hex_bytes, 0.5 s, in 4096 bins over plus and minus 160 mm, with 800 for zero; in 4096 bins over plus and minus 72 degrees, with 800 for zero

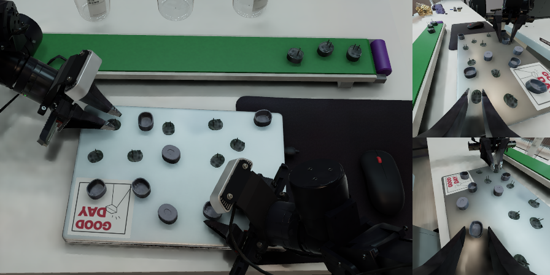R 52 685 260, -74 57 36, 44 0 90, 42. L -116 685 410, 86 46 -23, -26 0 -97, 24. Camera 724, 4 87 49, 100 -5 0

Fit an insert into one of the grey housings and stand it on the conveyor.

7FC8008057FC8037F9FFF7F08047FD7F67FA806FFF
